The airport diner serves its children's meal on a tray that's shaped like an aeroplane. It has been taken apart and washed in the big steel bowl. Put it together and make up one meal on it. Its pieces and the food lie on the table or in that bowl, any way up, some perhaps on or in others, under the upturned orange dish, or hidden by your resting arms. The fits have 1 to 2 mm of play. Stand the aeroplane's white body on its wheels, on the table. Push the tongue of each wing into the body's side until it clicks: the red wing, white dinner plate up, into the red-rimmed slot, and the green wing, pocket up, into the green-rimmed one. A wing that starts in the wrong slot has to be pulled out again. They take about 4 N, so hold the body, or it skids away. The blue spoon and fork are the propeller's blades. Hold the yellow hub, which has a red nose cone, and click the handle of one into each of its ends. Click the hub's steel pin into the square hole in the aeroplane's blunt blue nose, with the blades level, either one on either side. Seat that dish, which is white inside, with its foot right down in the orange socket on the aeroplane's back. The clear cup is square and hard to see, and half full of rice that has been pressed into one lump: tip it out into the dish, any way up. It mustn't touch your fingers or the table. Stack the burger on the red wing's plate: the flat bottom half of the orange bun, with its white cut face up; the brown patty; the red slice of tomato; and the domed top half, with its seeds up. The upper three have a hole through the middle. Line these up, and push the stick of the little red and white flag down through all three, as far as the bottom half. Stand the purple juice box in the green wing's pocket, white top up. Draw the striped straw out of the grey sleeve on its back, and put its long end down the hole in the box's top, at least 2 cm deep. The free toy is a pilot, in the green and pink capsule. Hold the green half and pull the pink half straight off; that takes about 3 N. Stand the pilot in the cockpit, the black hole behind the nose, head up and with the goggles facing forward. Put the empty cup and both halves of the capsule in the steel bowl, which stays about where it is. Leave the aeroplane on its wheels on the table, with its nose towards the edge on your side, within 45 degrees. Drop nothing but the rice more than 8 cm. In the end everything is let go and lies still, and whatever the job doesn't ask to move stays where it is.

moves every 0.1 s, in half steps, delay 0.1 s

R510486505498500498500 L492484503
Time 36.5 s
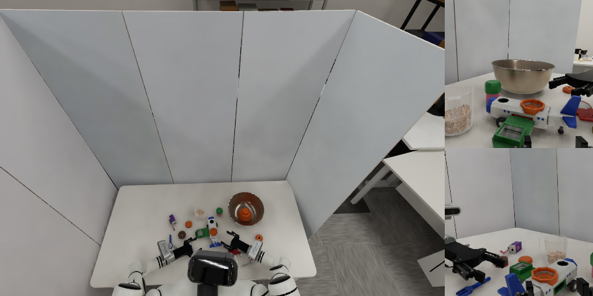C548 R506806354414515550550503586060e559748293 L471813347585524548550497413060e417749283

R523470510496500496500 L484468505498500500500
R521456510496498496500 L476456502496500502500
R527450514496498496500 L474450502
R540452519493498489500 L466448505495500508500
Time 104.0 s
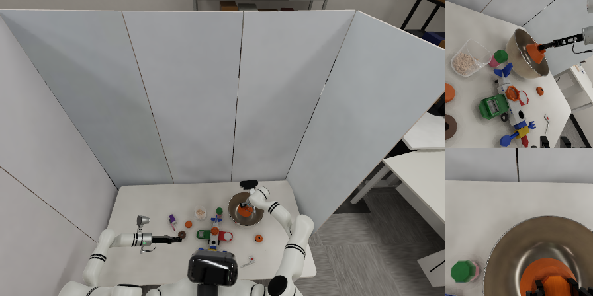C548 R538792394492594532599504515036e577708326 L451777341586549517551426455019e381726275

R467466467493506539490 L548494498470480458500
R462472459490506545490 L548498496470480458500
R456476456488508551490 L548496498470480458500
R454478454489510553490e533552443 L546496496470480458500
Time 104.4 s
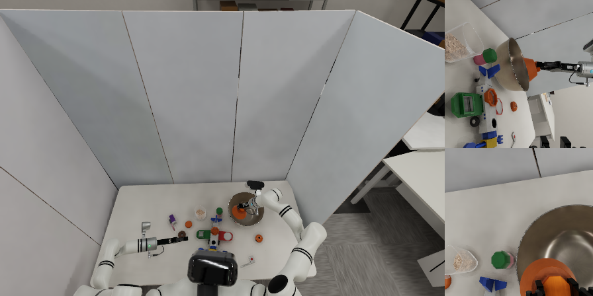C548 R529784386464589527593534510036e586711319 L461776341594523524528406482019e389736273

R454478452489508553490e523560440 L546496498470480458500
R449482446489506553490 L546496498470482458500
R449480446489508553490 L546496498472482458500
R447476450489510553490 L540496498475484464500
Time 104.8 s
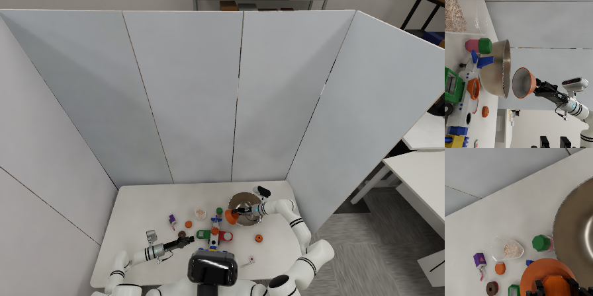C548 R520779376435572524574567502036e591722307 L469775341594502535500400504019e398743269

R448476452487508555490 L536496497477486470500
R448474452489508555490 L524496500486490477500
R447474450487510555490 L518500500491492485500
R447474450487508555490 L510498501495496492500
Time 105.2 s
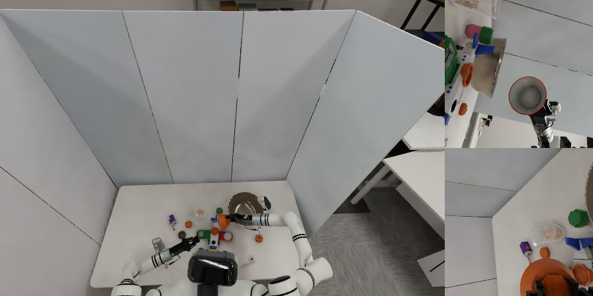C548 R510775366414545523544589493036e588733295 L474775341589490544481403517019e406748266

R450474454487508555490 L506498499
R448470454489508555490e432556452
R450468454489508555490e426552454
R452474458488506549490 L504498500
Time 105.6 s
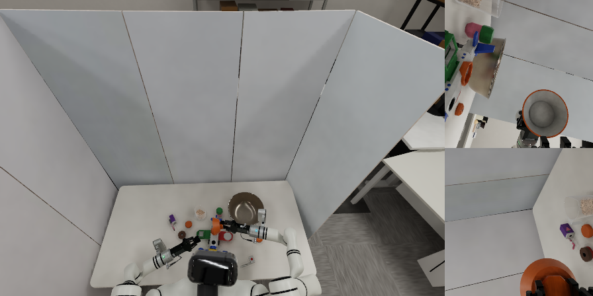C548 R501770356404511526507598484036e578744285 L475775341588489546478404518019e407748265

R463476467492506541490 L504498500
R476480480494506529490 Le490496503
R483486487496504520490 Le488496503
R492490497499502510490
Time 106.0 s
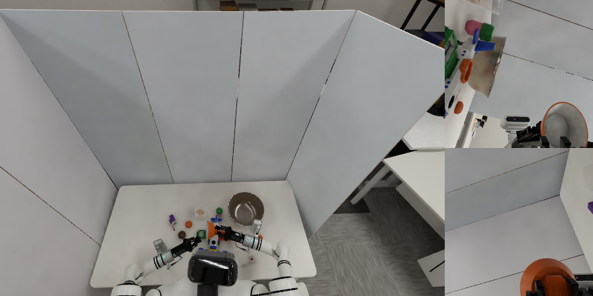C548 R494767349405489529482596478036e569749280 L475775341588488546478404518019e407748265

R498494500
R500494504
R500494504
R500494504
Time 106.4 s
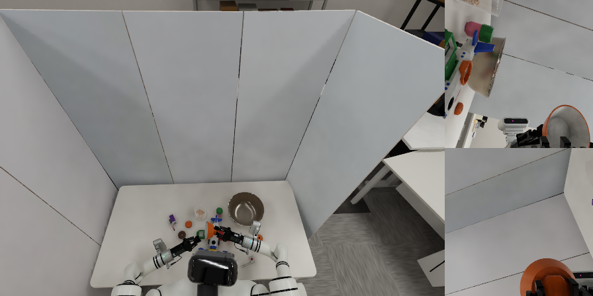C548 R493766349405487529480595477036e567750280 L475774341588488545478404518019e406748265

R500496504
R500496502
R500498502
hold
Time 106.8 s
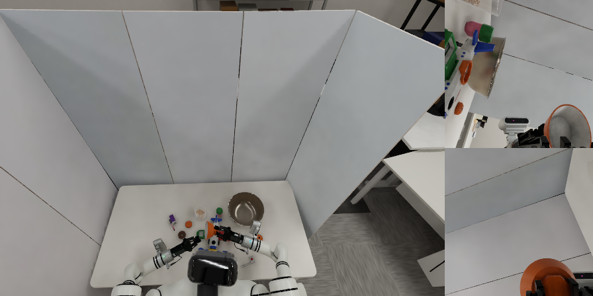C548 R493766349405486529479595478036e567750280 L475774341588488545478404518019e406748265

hold
hold
hold
L523498510
L546494520498500498500
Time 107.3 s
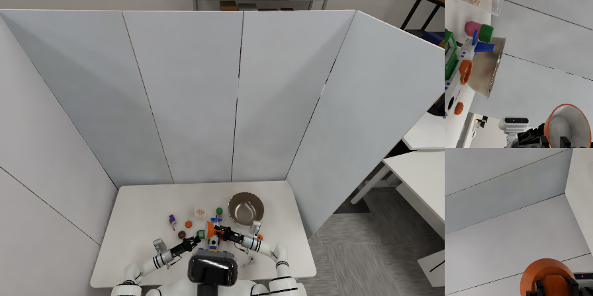C548 R493766349405486530479595478036e567750280 L476775342588489546478404518019e407748265

L552490520
L544492520
L529496515
L521498508
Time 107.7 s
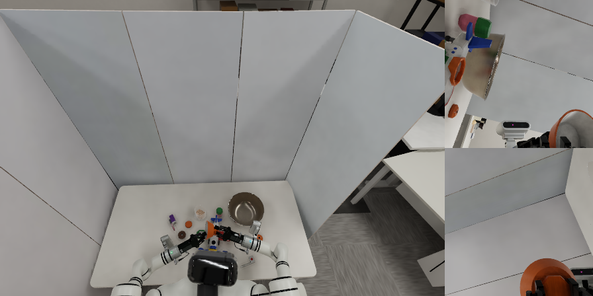C548 R493766349405486530479595478036e567750280 L484773346588488546478404519019e410749267

L512500503500500500492
L508500501500502500492e491496509
L504500500500500500484e489496507
L496502502500498500488
